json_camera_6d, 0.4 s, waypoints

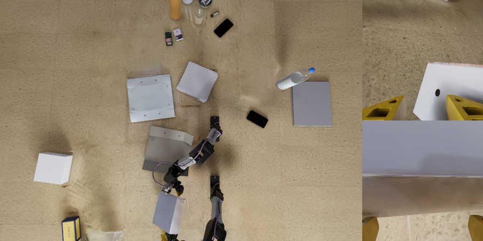R -48 514 1101, 5 98 19, -80 -7 60, 75. L -120 754 1027, -84 -38 39, 28 -92 -29, 35. Camera 1237, 0 -8 -100
{"right": {"position": [-0.048, 0.514, 1.101], "rotation": [-0.598, 0.180, -0.781, -0.800, -0.074, 0.596], "gripper": 0.075}, "left": {"position": [-0.120, 0.754, 1.027], "rotation": [-0.471, 0.139, -0.871, 0.275, -0.915, -0.295], "gripper": 0.035}}

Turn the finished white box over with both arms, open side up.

{"right": {"position": [-0.010, 0.492, 1.034], "rotation": [-0.976, 0.013, -0.219, -0.218, 0.068, 0.974], "gripper": 0.075}, "left": {"position": [-0.052, 0.710, 1.015], "rotation": [-0.449, 0.269, -0.852, 0.263, -0.871, -0.414], "gripper": 0.036}}
